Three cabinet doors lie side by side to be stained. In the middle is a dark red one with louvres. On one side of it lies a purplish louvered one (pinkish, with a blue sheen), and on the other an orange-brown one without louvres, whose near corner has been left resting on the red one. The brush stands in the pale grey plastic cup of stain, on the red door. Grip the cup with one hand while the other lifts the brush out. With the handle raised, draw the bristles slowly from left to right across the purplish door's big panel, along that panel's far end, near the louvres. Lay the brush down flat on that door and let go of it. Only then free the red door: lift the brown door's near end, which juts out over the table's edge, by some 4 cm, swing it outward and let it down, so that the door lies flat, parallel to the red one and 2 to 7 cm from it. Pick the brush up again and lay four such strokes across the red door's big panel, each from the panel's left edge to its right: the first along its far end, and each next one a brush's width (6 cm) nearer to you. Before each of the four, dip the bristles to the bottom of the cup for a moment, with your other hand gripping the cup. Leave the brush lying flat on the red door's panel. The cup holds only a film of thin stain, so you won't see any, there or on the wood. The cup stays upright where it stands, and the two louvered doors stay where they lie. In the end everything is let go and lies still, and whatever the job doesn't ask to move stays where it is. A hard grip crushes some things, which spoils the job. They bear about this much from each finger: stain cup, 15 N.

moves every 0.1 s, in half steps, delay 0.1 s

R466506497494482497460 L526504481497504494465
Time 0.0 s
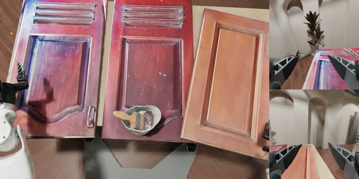C573 R622686292536498593593494464082e561692162 L389695336480517597597513518083e430701200

R431512497487466491460 L555510464497508488465
R398518490480450486460 L585514445496514480479
R374522489476438484479 L604516431494518477500
R370524487474434483491 L607514427494518477500
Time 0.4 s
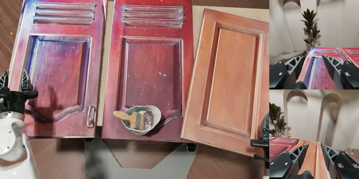C573 R605689291508506599599486493033e566685156 L402698328489521597599503511048e435700192

R368522487476434482500 L609514427494516477500
R368522487476434482500 L611516426494516477500
R368522489474434483500 L613516426493518475500
R366522489476432482500 L611516426493518475500
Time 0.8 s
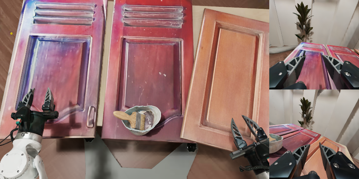C573 R577694289463526589588478543028e582675155 L424701313505526596599486499048e446694176

R364520490476432484500 L611516428493518475500
R366520489476432484500 L611516428493518475500
R366518489478430482500 L611516426493518475500
R368518489478430482500 L616518434491518475500
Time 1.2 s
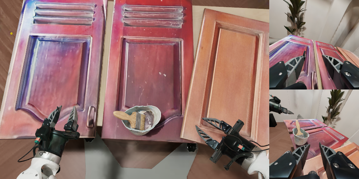C573 R549699286430545556554483582028e603669171 L447705298522528593594468488048e455683162

R372518491480432480500 L619518444491518473500
R391516495482438480500 L617514460493518473500e489462473
R381510498482434482500e452592684 L610514473493518475500e476480484
R386500506487440487500e439588671 L583514482494514482500
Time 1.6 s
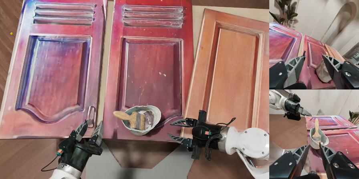C573 R527705281420558517516494598028e614665200 L470708288539527588584450478048e458673155

R396490509491450491500e439560653 L557512488495508488500
R439482514500474496500 L527508493497504494500
R481486512504494500500 L510504497
R500498504
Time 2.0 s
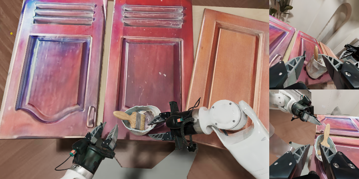C573 R512705282422562492490500600028e606676222 L480709286546526585579444475048e457673154

hold
hold
R486532501501498490500
R472562503500498480500
R466564499499498486500
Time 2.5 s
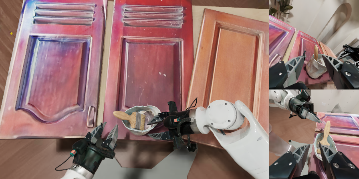C573 R511710282426567493490500599028e605677223 L480709286546526585579444475048e457673154

R470560499499498494500
R482548498
R488534497
R494516499
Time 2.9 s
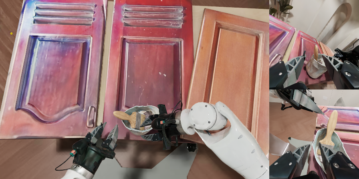C573 R507721282430571492489501599028e601680226 L480709286546526585579444475048e457672154

R496506498
R498502498500500500481
R498502498500500500481
R500500500500500500490
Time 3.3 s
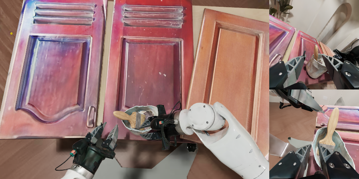C573 R506722282430571492489501599014e600681226 L480709286546526585579444475048e457672154

R500500500
hold
hold
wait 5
R500500500500500500505 L518510520500500500487
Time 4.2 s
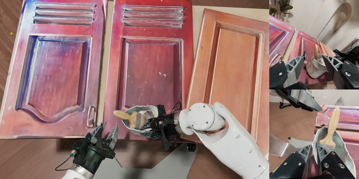C573 R506722282430571492489501599008e600681226 L480709286546526585579444475048e457673155

R500500500500500500505 L538518538500500500487
R500500500500500500496 L543516550500500498493
R500500500500500500495 L535514551
L522508540e489540533
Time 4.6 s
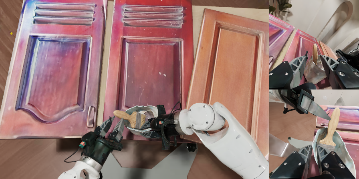C573 R506722282430571492489501599008e600681226 L487713293546527585579444475036e459680160

L515506527e482528524
L509502513500502500464
L503500506500500500464
L498500502500500500479
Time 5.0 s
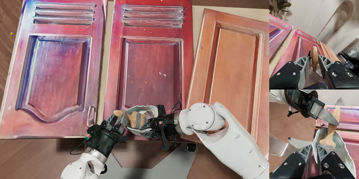C573 R506722282430571492489501599008e600681226 L489714298546526585578443475019e457685164

L498500500500500500485
L498500500500500502485
L498500500500500502485
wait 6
L501466510502512504490
L504432518503526506490
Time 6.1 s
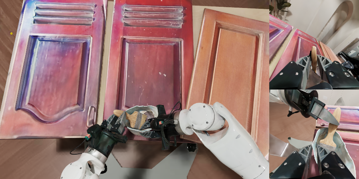C573 R506722282430571492489501599008e600681226 L489714298547527584579444474016e456687166

L503384530507540509490
L504360536511548511490
L495354545513544513490
L489366545511540513490
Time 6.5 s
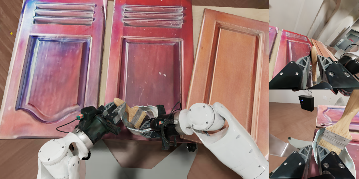C573 R506722282430571492489501599008e600681226 L491693303568530567571449451016e442697184

L448416560510510519490
L409460576505486526490e372454585
L390488582504472524490e428464545
L389506578504468518490
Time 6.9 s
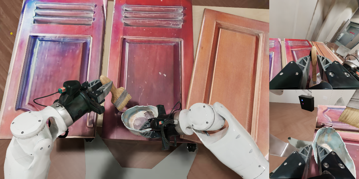C573 R506722282430571492489501599008e600681226 L478679316564537567576462448016e414695208

L389520578503472514490
L389526578503476510490e449462513
L391534575501478510490e443454516
L389540574499478512490
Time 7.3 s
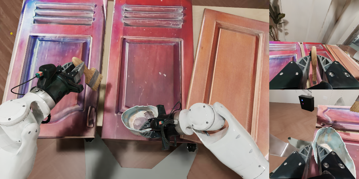C573 R506722282430571492489501599008e600681226 L455682332546540580589472463016e406689212

L389542576499478510490
L393538575501480510490e471468531
L393538575501480510490e471468535
L393540573499478510490
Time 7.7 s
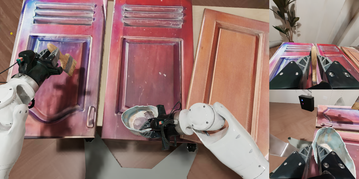C573 R506722282430571492489501599008e600681226 L431690348527542586596481479016e400683218

L395540575499478510490
L395538575501480510490
L393538575501480508490
L393542575501480508490
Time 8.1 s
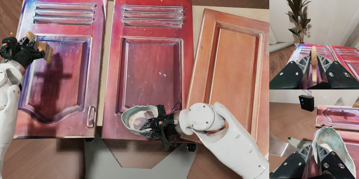C573 R506722282430571492489501599008e600681226 L407698364509543590599489495016e399680228

L399540573501480508490
L405542570501482508490
L433542553500490504490
L455544535
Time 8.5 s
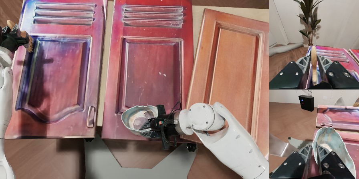C573 R506722282430571492489501599008e600681226 L386705379493542591600497509016e402678241

L476534523
L485522514
L499510508
L506506501
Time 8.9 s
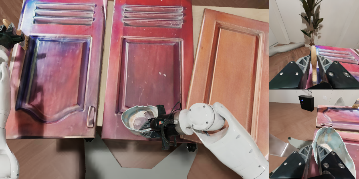C573 R506722282430571492489501599008e600681226 L379710383492542590599497511016e404676248

L510504501
L510504501
L510504501
L510504501
L508504501
L506504499
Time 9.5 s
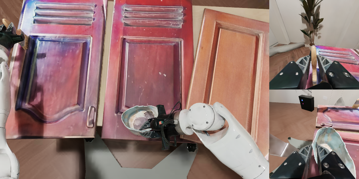C573 R506722282430571492489501599008e600681226 L379710383492542591599497510016e404676248

L504504500
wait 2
L516504498
L528506499
L532506499
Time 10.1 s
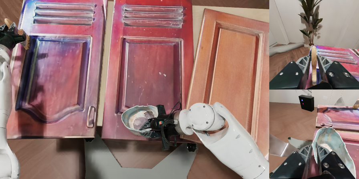C573 R506722282430571492489501599008e600681226 L382710383493542591600496509016e404676248

L530506497
L532506497
L532504497
L532504497
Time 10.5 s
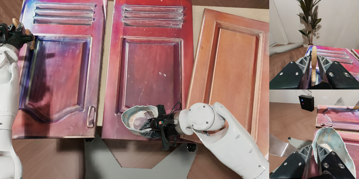C573 R506722282430571492489501599008e600681226 L389710383493541591600496509016e406679247

L530506497
L530506497
L532504497
L532504497
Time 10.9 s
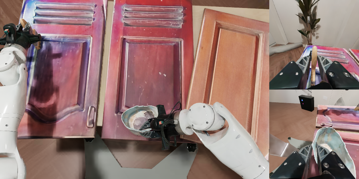C573 R506722282430571492489501599008e600681226 L396710383493541591600496509016e407681246

L532504497
L530506497
L530506497
L530504497
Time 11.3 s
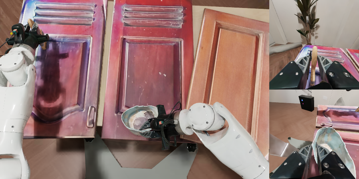C573 R506722282430571492489501599008e600681226 L402710383493541591599496509016e409683245

L532506497
L532506497
L532504497
L532504499
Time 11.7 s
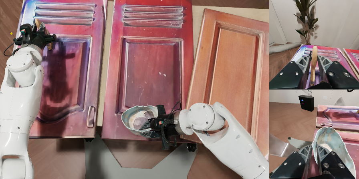C573 R506722282430571492489501599008e600681226 L409710383493541591599496509016e412685245

L532506499
L532506497
L532504497
L532506497e522514502
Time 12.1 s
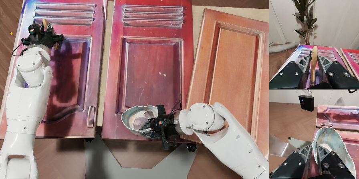C573 R506722282430571492489501599008e600681226 L416710383493541591599496509016e414687246

L532506497e524516502
L530504497
L526504497
L528506497
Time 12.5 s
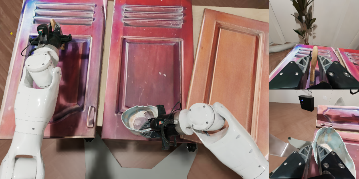C573 R506722282430571492489501599008e600681226 L423710383493541591599496509016e418689246

L532506497
L534506499
L534504499
L532506497
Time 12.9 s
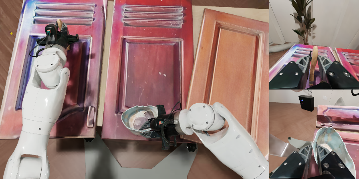C573 R506722282430571492489501599008e600681226 L430710383493541591599496510016e421691247

L532504497
L532504499
L534504499
L532504497
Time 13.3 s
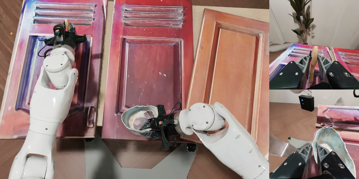C573 R506722282430571492489501599008e600681226 L436710383493541591599496509016e425692247

L532506497
L532506499
L532504499
L532504499
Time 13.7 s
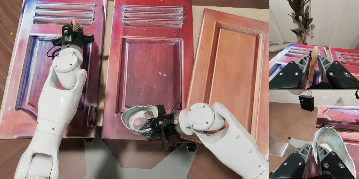C573 R506722282430571492489501599008e600681226 L443710383493541591599496509016e428693248

L530504497
L530504497
L530506499
L518504498
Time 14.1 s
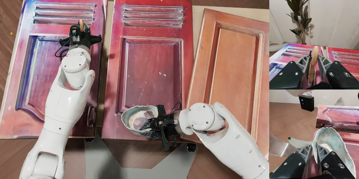C573 R506722282430571492489501599008e600681226 L450710382493541591599496509016e431694249

L500504498
L492506499
L492504499
L492504499
L492504499
L494504499
L494504499
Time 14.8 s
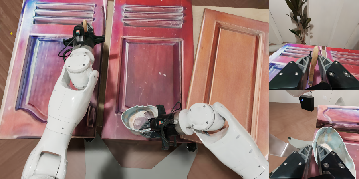C573 R506722282430571492489501599008e600681226 L452710382494541591599496509016e433694249

L494504499
R500500500500500500520 L484484478495506513490
R500500500500500500520 L473462454493514527490
R500500500500500500512 L466474441495526545490
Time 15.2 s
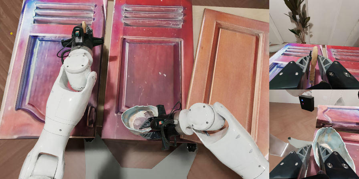C573 R506722282430571492489501599020e600681226 L450710379494545589600503506016e428693248

L469494437494538557490
R512470497 L467518433488542562490
R524442496 L469516435488542562490
R554444495521508504500 L469516433488542564490
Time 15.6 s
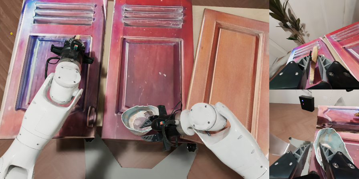C573 R507718281430571491489502599027e602678224 L443711365498550586589541478016e408684240

R578460492537516506500 L471520433488542564490
R602500472545522507500 L471522433488542564490
R611526465553526511500 L471522433488542562490
R617548448551528507500 L471520435488542562490
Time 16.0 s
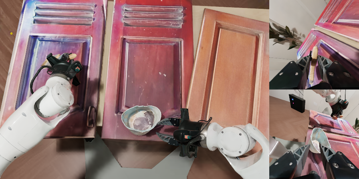C573 R522710283425562523504469595027e615663207 L436717351498558581551571451016e392666236

R617550442553528507500e526244536 L471520435488544562490
R620550436558530500536e505324552 L473526434488542560490
R629550429564538497536e499410534 L471534433488538558490
R633556422563546484522e499480508 L477562436488530543490
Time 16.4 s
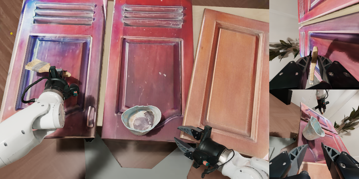C573 R539717280432549554519440578049e622634201 L429723337494563577498577436016e385653232

R628562415560552474505e500540478 L478584442491524533490
R614568412555556464500 L486580461494514519490
R593570422547554463500e484622423 L494560484497504506490
R570572437533548468500 L502530502
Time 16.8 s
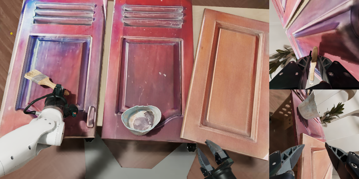C573 R563727269465530589523411539063e620641196 L425738327490567574475570433016e385652231

R571566451533550467500 L502518504
R564560455531546471500 L503506506
R558558460527540473500 L502500504
R545544471520530480500 L504498502502502500514
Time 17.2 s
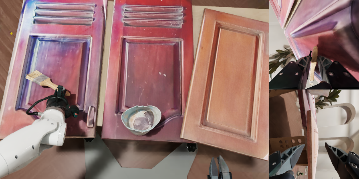C573 R578739259502510599508401510063e611665181 L424742327490566574474570434016e386655231

R530530483515522486500 L504498502502502500514
R516512494509512493500e463530474 L504498502500502500511
R504504502e482510482 L504496504
R504502498 L502496504
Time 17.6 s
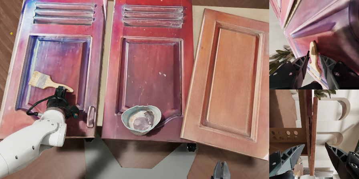C573 R583744256515500599500400500063e601675174 L425742327490566574474570434028e386655231

hold
hold
hold
hold
R503502534 L504486476498500500519
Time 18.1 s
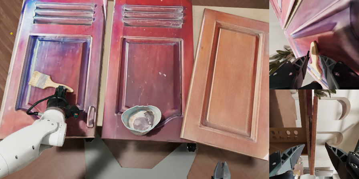C573 R584744256516500599500400500063e601676174 L425742327491566575473571434028e386655231

R509504569 L507472453496498502519
R513496589502500500483 L517476468474492519510
R513494591502500500483 L530482495455488533500
R509492569504500500490e494516517 L540470520448484541500e559560609
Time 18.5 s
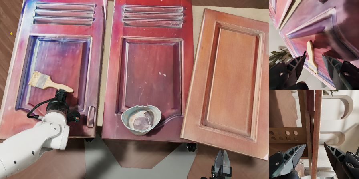C573 R585746268516502599500400502052e601678178 L426739321483573566470560426046e386653233

R507490550e493512509 L540470522441480548500e589556644
R504498522500500500460 L537468524437478551500e611510678
R501496510500500498460 L539460526437478553500e638426713
R498496504502500500469 L529456529453484547500e633386685
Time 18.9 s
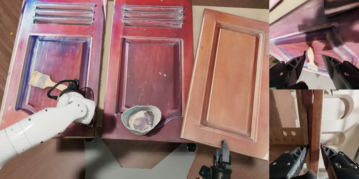C573 R587745276516501599500400501026e600680180 L433738322461585537468525409046e398658252

R498500502500500500480 L501458526466488542500e618386635
R498500502500498500480 L483468526487494527500e567432564
R498500502500498500480 L483488514499498510500
L494502497
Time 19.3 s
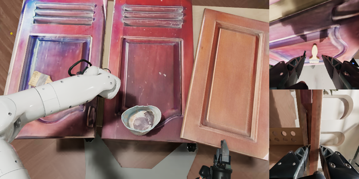C573 R587745276516500599500400500021e600680180 L436732326443580518471501404046e416643275

hold
L498502496
L498502496
hold
hold
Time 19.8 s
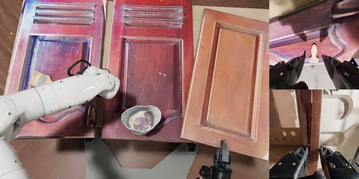C573 R587745276516500599500400500021e601679180 L435732326443580518472501404046e415643275

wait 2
R498478504494500501490
R499456506490500501490
R504444504492498503490
R510446503492496503490
R536464496496490500490
